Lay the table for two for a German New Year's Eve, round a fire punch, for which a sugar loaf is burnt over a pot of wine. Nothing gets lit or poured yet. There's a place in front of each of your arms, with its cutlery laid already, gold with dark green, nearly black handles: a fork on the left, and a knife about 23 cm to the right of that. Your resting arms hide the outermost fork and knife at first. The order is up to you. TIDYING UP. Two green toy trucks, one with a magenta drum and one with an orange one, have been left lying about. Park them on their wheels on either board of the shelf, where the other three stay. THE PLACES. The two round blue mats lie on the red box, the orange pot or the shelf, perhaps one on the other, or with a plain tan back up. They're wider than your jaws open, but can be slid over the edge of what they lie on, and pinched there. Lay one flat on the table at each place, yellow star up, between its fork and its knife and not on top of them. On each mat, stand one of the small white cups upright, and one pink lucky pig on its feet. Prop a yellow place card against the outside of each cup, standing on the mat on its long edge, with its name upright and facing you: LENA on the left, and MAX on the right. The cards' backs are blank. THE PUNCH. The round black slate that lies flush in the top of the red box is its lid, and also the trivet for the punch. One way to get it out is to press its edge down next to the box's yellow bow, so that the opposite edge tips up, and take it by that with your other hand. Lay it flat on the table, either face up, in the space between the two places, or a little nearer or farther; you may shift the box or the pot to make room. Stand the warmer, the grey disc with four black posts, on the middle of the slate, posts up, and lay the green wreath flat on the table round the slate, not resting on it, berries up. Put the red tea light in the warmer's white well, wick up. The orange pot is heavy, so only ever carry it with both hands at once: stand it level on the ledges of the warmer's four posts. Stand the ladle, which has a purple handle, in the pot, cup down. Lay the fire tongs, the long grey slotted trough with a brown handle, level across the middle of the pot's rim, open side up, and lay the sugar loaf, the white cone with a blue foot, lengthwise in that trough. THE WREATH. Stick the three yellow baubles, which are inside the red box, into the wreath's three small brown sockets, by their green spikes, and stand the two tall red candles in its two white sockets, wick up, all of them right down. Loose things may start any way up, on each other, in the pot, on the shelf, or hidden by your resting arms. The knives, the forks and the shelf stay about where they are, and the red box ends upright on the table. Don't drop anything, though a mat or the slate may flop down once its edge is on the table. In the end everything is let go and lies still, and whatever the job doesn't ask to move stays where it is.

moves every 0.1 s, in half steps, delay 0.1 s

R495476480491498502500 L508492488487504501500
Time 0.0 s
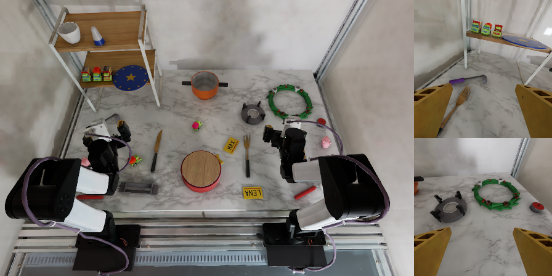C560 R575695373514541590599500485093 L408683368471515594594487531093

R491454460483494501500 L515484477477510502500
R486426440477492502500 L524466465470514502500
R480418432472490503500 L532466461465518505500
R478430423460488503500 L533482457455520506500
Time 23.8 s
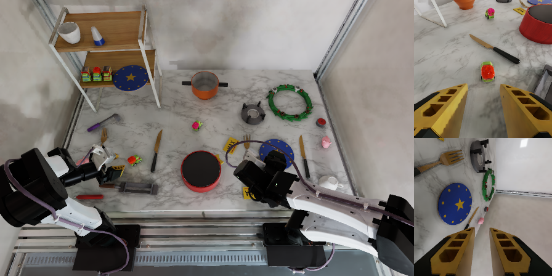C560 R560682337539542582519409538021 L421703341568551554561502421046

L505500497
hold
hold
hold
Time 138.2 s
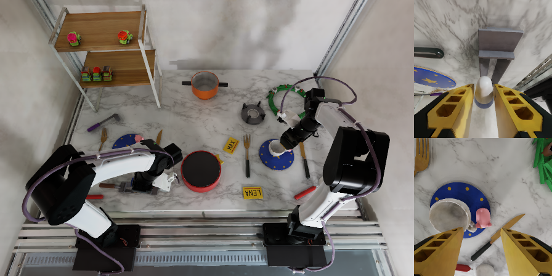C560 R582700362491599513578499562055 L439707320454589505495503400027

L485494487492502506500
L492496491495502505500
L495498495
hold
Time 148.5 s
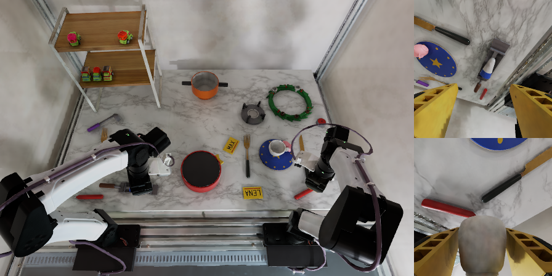C560 R599699324521597510556479580061 L445689320484598509533514407076

R331436525565456543500 L581446517511424403500
R328432526563450549500 L584442518506430398500
R328428528560446552500 L587442516501436394500
R327422532559442556500 L590434519496444389500
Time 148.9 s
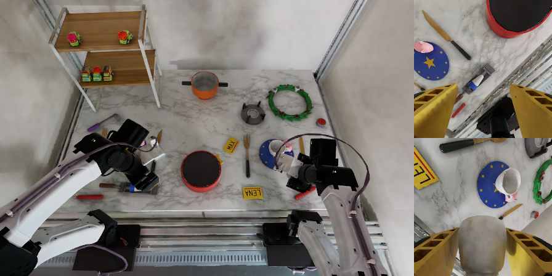C560 R571688326492587549535456583061 L453679321528594520571494430076

R323410539563436557500 L595424525496450382500
R318396546565432562500 L598410528496460376500
R312378548571426566500 L599396530497470372500
R308362547573422571500 L599384532496486374500
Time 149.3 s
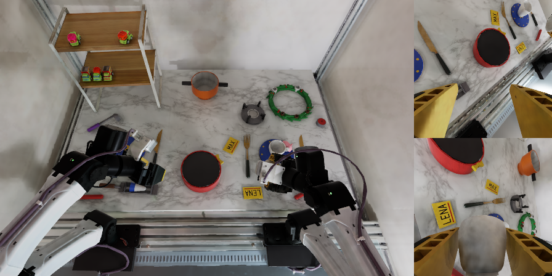C560 R548682326458572556518446582061 L462673322561574530575458449076

R307348543575416573500 L595374531500498377500
R309346537571412572500 L586376527502512390500
R311342529569408572500 L575376521506518404500
R324348519568410567500 L573390521511520424500
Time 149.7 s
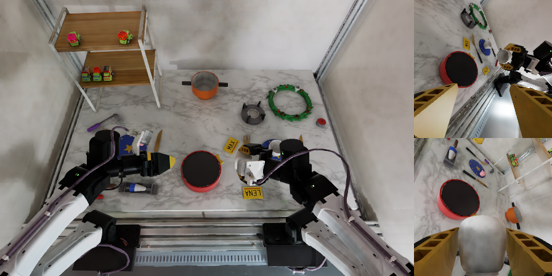C560 R522672330422545543503434575061 L474663326587536533548422459076

R335350509567412565500 L576406519514520442500
R369354508561428557500 L571442514512518464500
R404358508556446551500 L560460507511514476500
R446374501551466541500 L536466506513506483500
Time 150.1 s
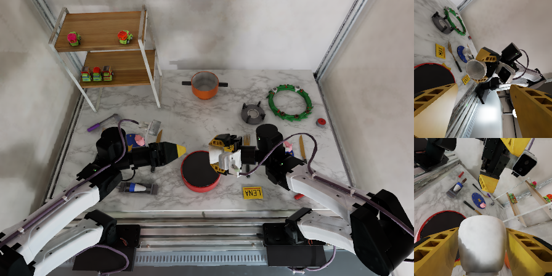C560 R499665333404523514492425566061 L485656329596516524525412460076

R468404497539478532500 L519466507516502486500
R478428496529486523500 L509470511515498490500
R482440499524490519500 L508476509513498491500
R483446501522492517500 L506480508510500493500
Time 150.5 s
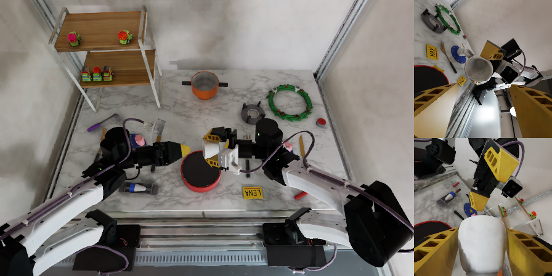C560 R497660333402516510493420560061 L487654329596513524522412457076

R485448502520492516500 L507480506510500493500
R486452504519494514500 L505482505510500493500
R491458504517496513500 L503484503510500494500
R495470503514498510500 L503488503507500496500
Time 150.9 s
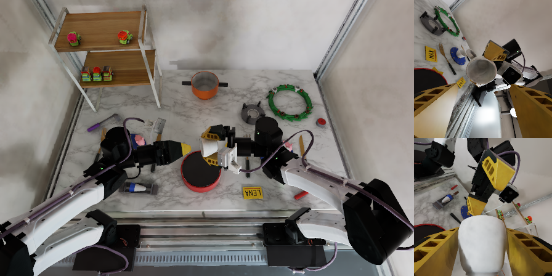C560 R495655333401511507495417555061 L488653329597510524520413455076

R497482503509500507500 L502494501
R499490504
R499496502
hold
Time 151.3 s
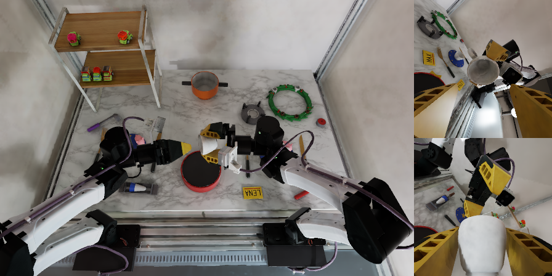C560 R495653333400507507497414551061 L488651330597508524519414453076

hold
hold
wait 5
L518502509495498503500
L537502517493498504500
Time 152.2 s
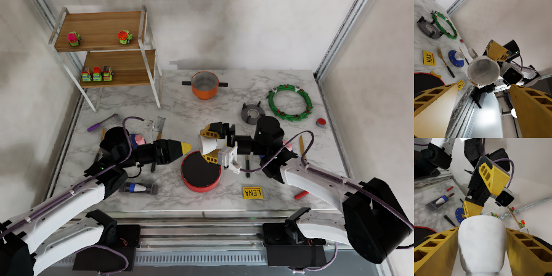C560 R495653333400507506497414552061 L488652330597508525519414453076

L546498521493498502500
L544480527
L538468527504494495500
L535464524508494494500
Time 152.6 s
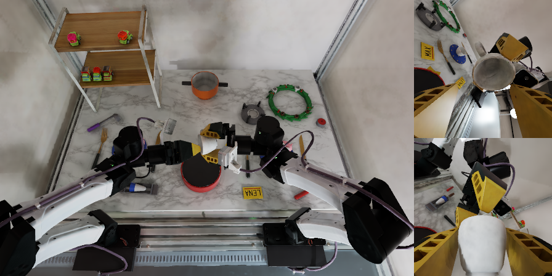C560 R495653333400507507497414552061 L495656330596514523523412459076

L531466521508496494500
R497502495 L535468516508500494500
R496500491 L530468513508502494500
R497500489 L523468508508502494500
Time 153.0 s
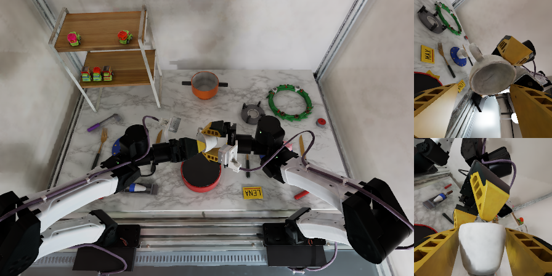C560 R496653335401508510499414552061 L498656332596514525524412459076

R495500488500494500500 L516470509507500496500
R498500491 L507472512505498495500
R501500496 L506472514505498495500
R501500496 L506470514505498495500
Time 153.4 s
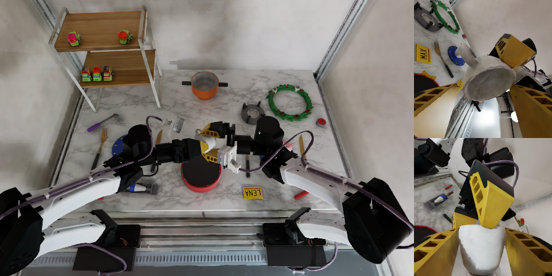C560 R495653334401508509498414552061 L499656332596514523523412459076

R501500496 L504472514505498495500
L504478509505498495500
L499496502
hold
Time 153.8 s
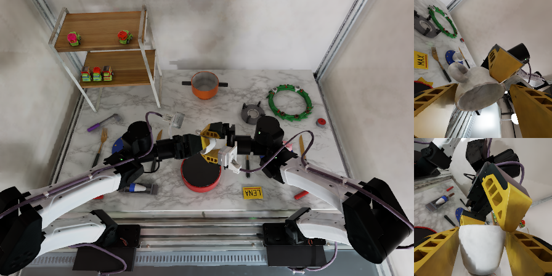C560 R495653333400507507497415552061 L500652334596511525522412457076

L499504498
L499504498
L499506498
L499506498
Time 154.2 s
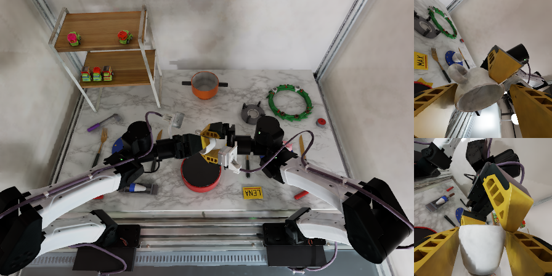C560 R495653333400507506497415552061 L500652334596511525521412457076

L499506498
L499508498
L499508498
L499508498
L499508498498500501494
L499508498498500501494
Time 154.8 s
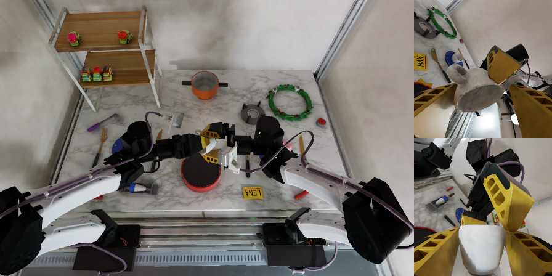C560 R495653333400507506497414552061 L500652334596511525521413456075

L498506499499500502488
L500504500500500500488
L500500500500500500488
L501498498500502500488
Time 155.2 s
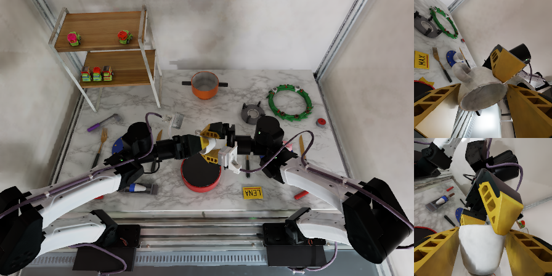C560 R495653332400507506497414551061 L500653334596511526522412457064

L500498500500502500494
L500498500500502500494
L501498498500502500494
L503498497500502500504
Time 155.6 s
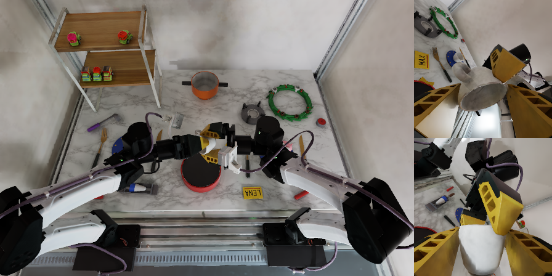C560 R495653332400507506497414551061 L500653334596511526522412457063

L503498497
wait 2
R500502500498500499529
R500502500498500499529
R500502500498500499518
hold
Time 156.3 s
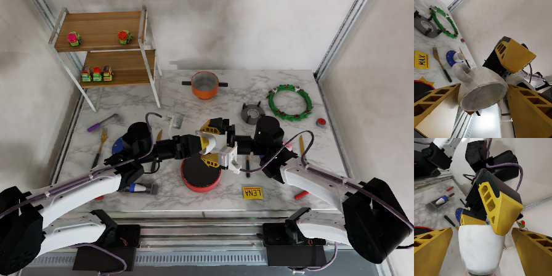C560 R495653332400507506497414551089 L500653334596512526522412457063

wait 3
R499502498
R523508494497500497500
R544512492495500496500
R556510487 L499500502
R558512479497494497500 L499504502499500502500
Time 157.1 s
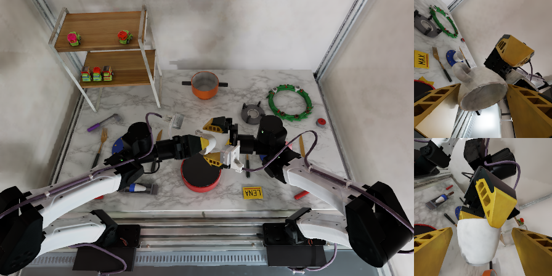C560 R498652334401508509498415552089 L500653334596512525522412457063

R558518473493490496500 L463522512492486514500
R566522471488490497500 L428542525482472526500
R582530474471506494500 L387558539473458538500
R595536473452522493500 L362568546467448545500
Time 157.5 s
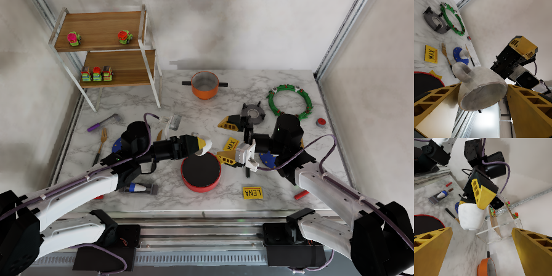C560 R509650335401508513500415553089 L495657335593520529530411465063

R601542475429544492500 L351586549456446552500
R600554477410560493500 L347596548449446554500
R601572483395572497500 L346600544445450553500
R605584490388582499500 L345604539442452552500
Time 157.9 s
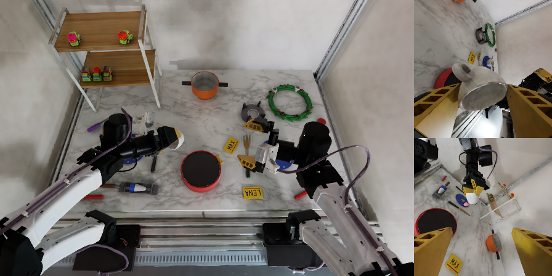C560 R526649333407514535514427567089 L472667345575546547554416496063

R609580496389590504500 L346612537434456548500
R612568494395594505500 L345610533431460545500
R615556491404598510500 L349602528431464539500
R618554488409600512500 L355594521430468534500
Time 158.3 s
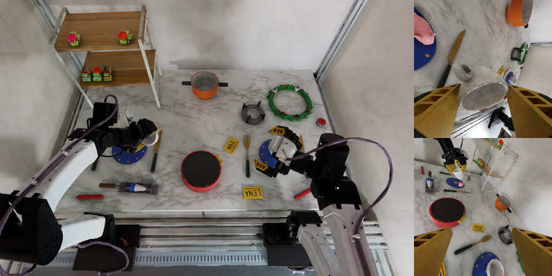C560 R545657333434539564555468577089 L445684357548577542566437541063

R619554484418604512500 L374578510437474526500
R621548484424608512500 L392566500444480521500
R621546484430612511500 L413554490452486515500
R626544488435616511500 L427546487457490511500
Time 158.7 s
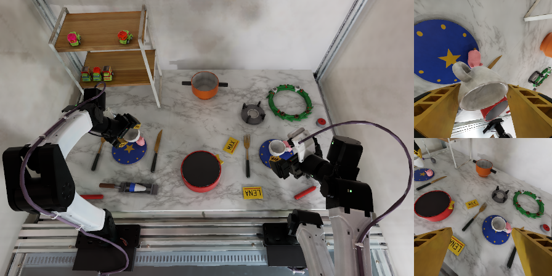C560 R561662332464559572586492550089 L429693364536589529563455563063

R624542487442614506500 L449548483464494509500
R624534487449610502500 L465552478473496507500
R596524490465586500500 L482552470478500504500
R573514492477566500500 L488550470482500503500
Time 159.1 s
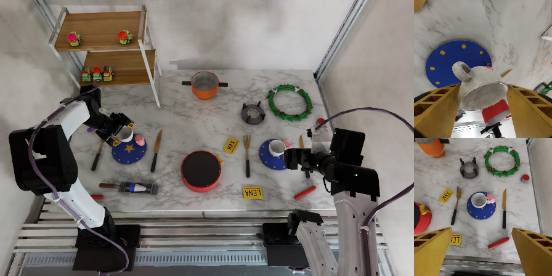C560 R578667331498579561600502500089 L422699366532593520561463570063

R541506493488540499500 L490550470484500504500
R524500496494522498500 L491554466484502504500
R513498499498512499500 L491546466486502504500
R508498500500506500500 L492536469489502503500
